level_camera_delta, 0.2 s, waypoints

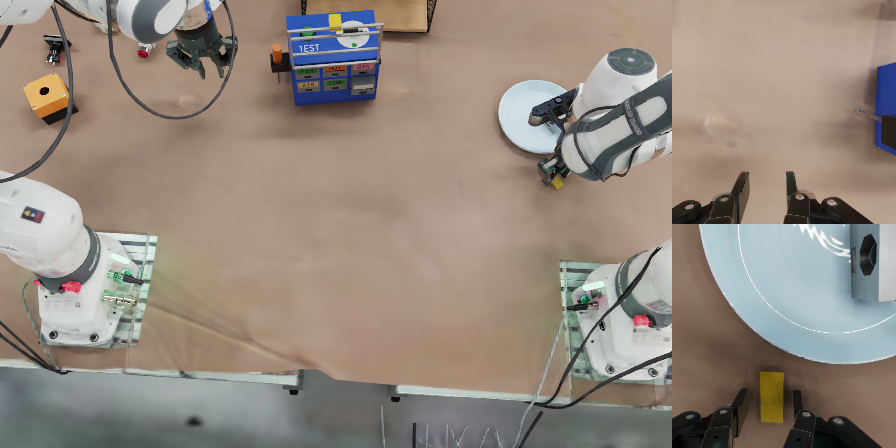R 472 1047 483, 5 99 -9, 88 0 47, 37. L -252 918 655, 0 100 0, 100 0 9, 29. Camera 1061, 0 94 34, 100 0 0

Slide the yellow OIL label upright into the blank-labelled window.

R500500500500500500501 L500500500500500500501
